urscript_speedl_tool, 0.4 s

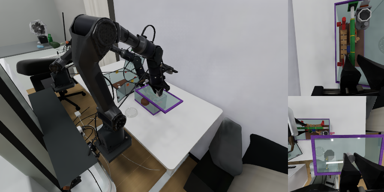R 75 399 544, 18 97 15, 64 0 -77, 22. L 26 551 785, 34 92 -20, -76 15 -63, 30. Camera 653, 0 61 79, 100 0 0

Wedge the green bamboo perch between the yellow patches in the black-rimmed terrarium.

speedl(in_tool([0.000, 0.000, 0.000, 0.00, 0.00, 0.00]), a=5) # right
rq_move(255) # right
speedl(in_tool([0.002, 0.000, 0.000, 0.00, 0.00, 0.00]), a=5) # left
rq_move(255) # left
